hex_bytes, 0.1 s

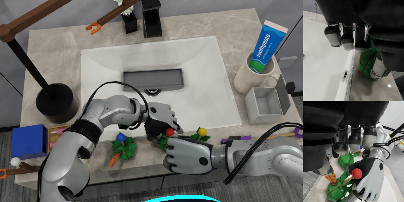R 58 565 145, -15 87 46, 98 6 21, 28, tips -10 -77 149, -11 -119 146, 6 -80 107, 19 -83 99, 33 -86 91. L 40 641 205, 14 94 -32, 95 -3 32, 44, tips -8 65 148, -11 124 145, 7 78 106, 19 80 98, 33 85 91. Camera 669, 0 90 44, 100 0 0

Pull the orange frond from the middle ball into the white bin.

7F27FA8198038197D8AF7800800800800800800800800800800800800800800800800800800800800800A1A800800800800800800800800800800800800800800800
